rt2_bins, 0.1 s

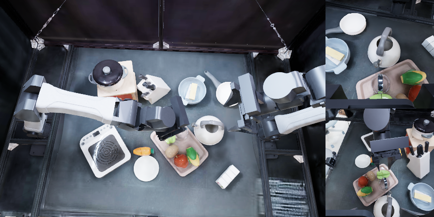R -24 -227 290, -5 74 -67, 100 7 1, 74. L -15 -65 131, 18 -69 -70, -97 -26 1, 41. Camera -236 -22 917, 35 -1 -94, 1 -100 1

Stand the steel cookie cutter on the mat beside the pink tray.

0 128 128 127 127 128 128 0 128 128 128 128 128 128 116
